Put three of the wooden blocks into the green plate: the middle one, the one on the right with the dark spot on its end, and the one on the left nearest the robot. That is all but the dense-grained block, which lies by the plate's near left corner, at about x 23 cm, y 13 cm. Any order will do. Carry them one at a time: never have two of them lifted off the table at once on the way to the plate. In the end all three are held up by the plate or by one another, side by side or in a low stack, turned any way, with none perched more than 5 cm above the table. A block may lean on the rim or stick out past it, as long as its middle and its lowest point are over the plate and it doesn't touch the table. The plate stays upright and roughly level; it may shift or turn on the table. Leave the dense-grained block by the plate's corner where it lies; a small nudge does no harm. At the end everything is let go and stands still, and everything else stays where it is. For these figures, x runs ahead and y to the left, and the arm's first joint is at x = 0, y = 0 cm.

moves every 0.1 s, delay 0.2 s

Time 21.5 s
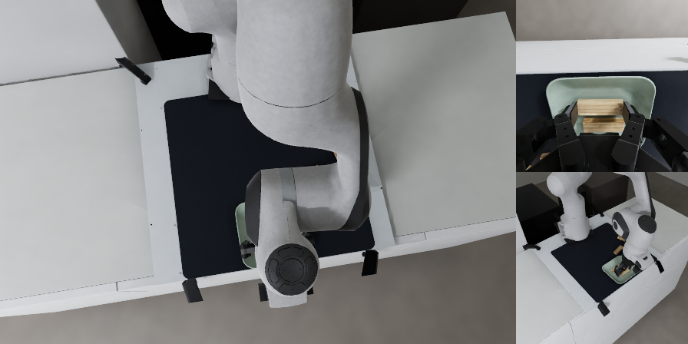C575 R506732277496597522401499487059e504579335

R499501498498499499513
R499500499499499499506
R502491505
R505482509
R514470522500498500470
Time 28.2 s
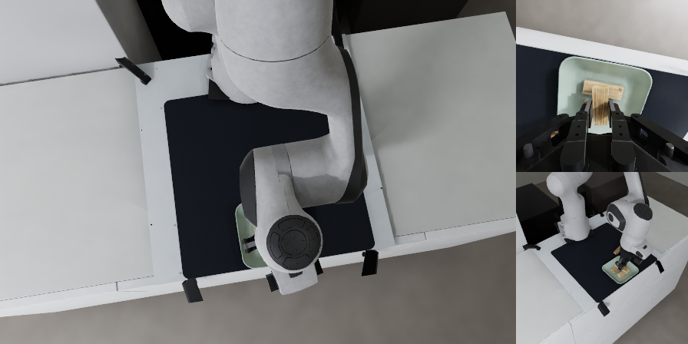C575 R506726280495599516406500467020e499575344

R497498501
R497498501
R497498500
R497498500
R498499500
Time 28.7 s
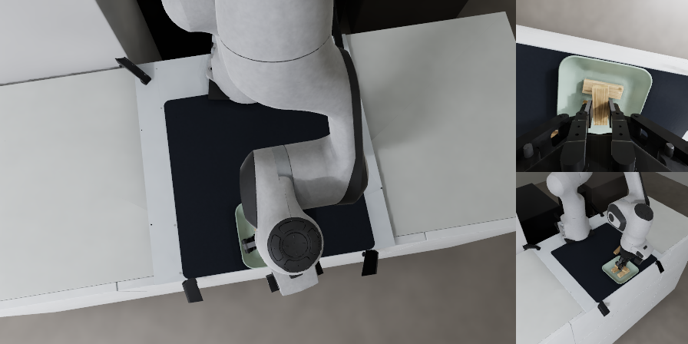C575 R505726280494598517406500467020e499575344

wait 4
R500503501
R500507501
R500510500
R500513500
R500513500
R501513499
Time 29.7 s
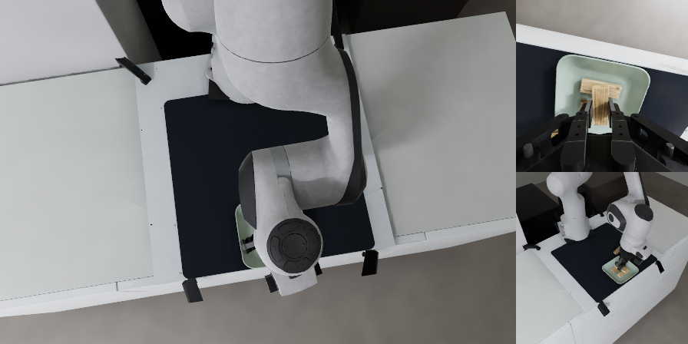C575 R505726280493598517406500466020e499575344

R502511498
R502509497
R503507497
R503506497
R503506497499501499514
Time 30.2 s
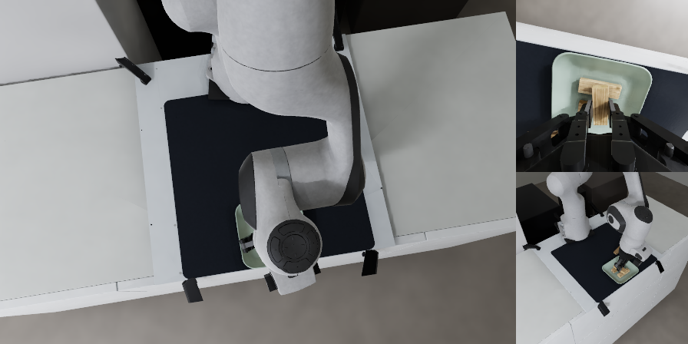C575 R504728281493598518406499466020e499576342

R503506497499501499509
R503505498499501499509
R503504498
R502492499
R501481499
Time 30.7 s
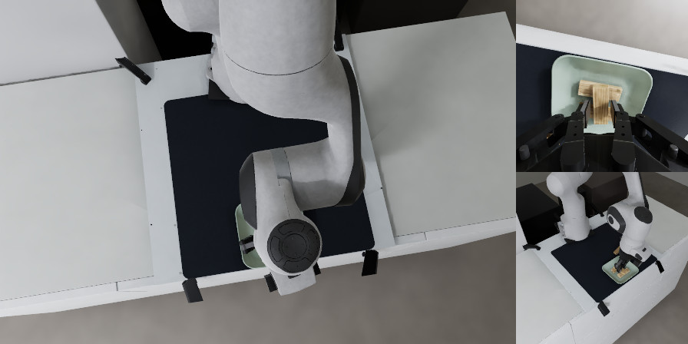C575 R505729280493598517406499467029e500576342

R500464499500500499540
R500450502501500500540
R498446503501500500540
R497448505500500500540
R496462506500500501534
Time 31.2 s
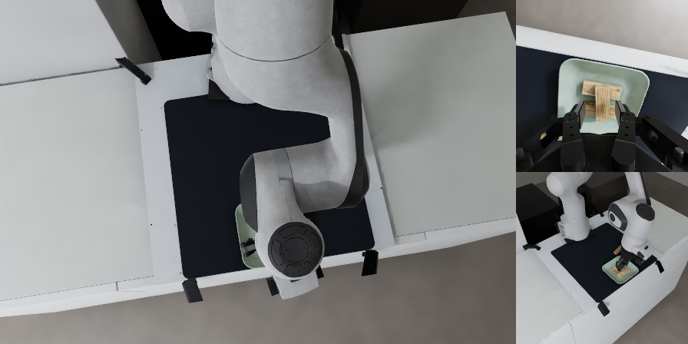C575 R506723279494598517406501467046e498574345

R495476508500500502525
R494487508500500502517
R494493509501500503508
R494495510
R494495509
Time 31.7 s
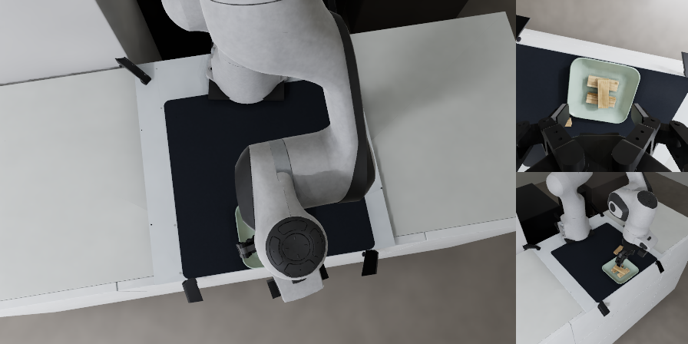C575 R506713278496599516406502466085e494572354

R496494508
R498494506
R499496504
R499498502
hold
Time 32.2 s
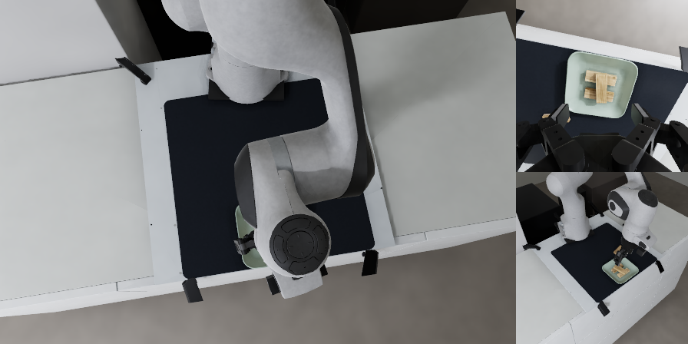C575 R505712280493598518406499466085e493571355

hold
hold
hold
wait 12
R500500498
R501499498
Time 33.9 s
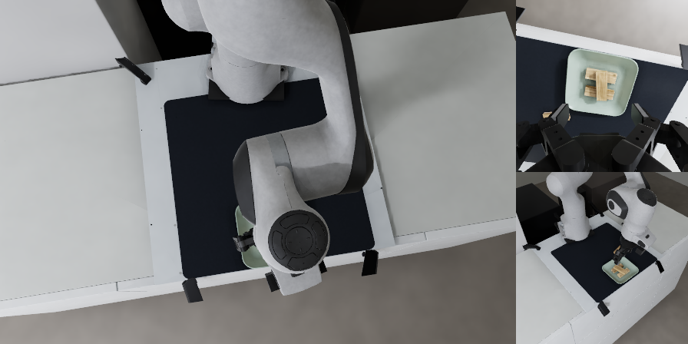C575 R505712280493598518406500467085e492571356

R501499498
R501499498
hold
hold
hold
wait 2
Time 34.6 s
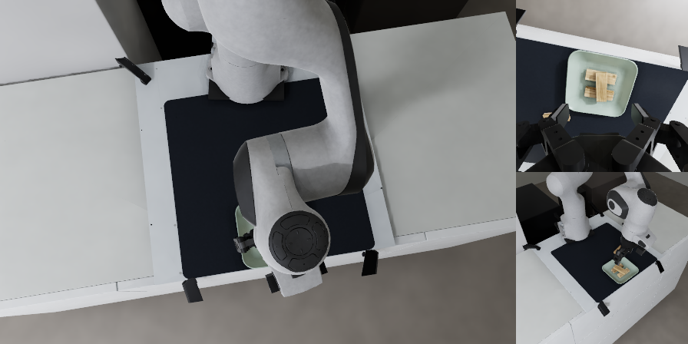C575 R505711280493598517406499466085e493571356

hold
hold
hold
hold
hold
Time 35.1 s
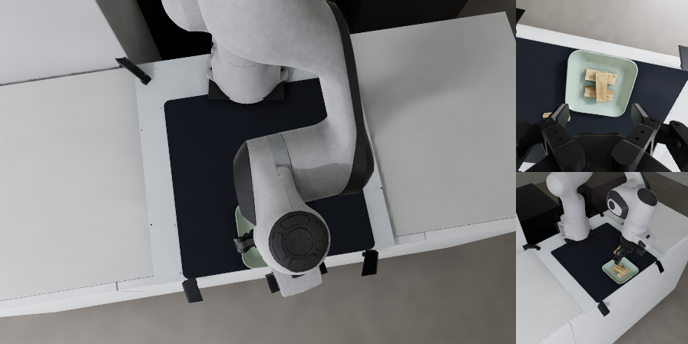C575 R505711280493598517406499466085e493571356

hold
hold
hold
hold
hold
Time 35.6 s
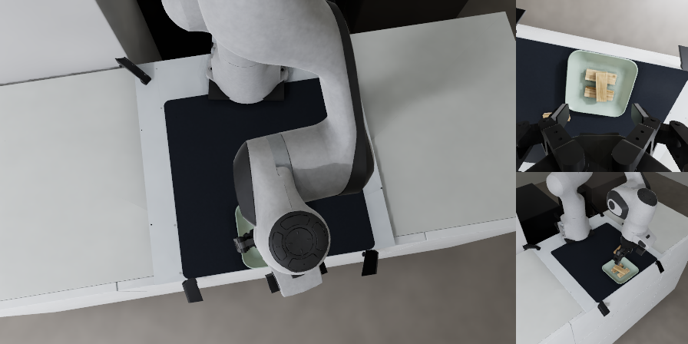C575 R505711280493598517406499466085e493571356

done
